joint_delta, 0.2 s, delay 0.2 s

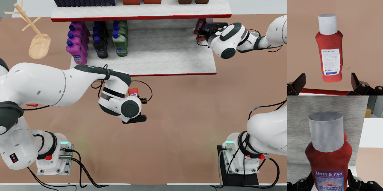R joints -27 36 38 -113 -157 152 142, 728 -391 141, 88 6 -47, 7 -100 0, 65. L joints -56 10 -12 -139 51 147 62, 241 75 99, 41 3 -91, -11 99 -2, 88. Camera -94 15 1044, 36 0 -93, 0 -100 0

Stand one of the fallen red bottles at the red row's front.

R500500500500500500500460 L497520501511500492492501
